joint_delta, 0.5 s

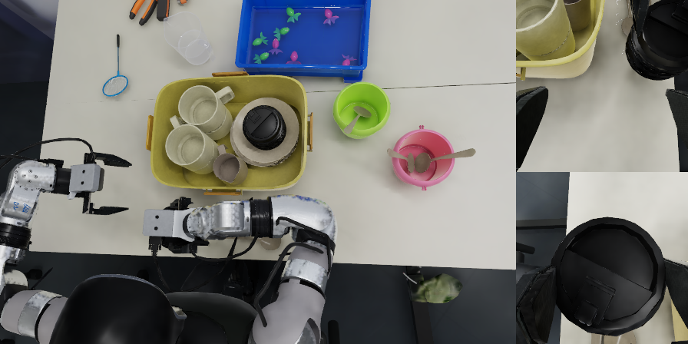R joints -69 -23 64 -24 69 58 -9, 159 119 132, -3 72 -69, 100 2 -3, 78. L joints -39 89 -36 5 -42 -4 -77, 237 207 181, -1 -66 -75, -100 -1 1, 83. Camera 149 -200 874, 16 18 -97, 1 -98 -18

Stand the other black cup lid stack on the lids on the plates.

R376416400509591538676482 L500500500500500500500501
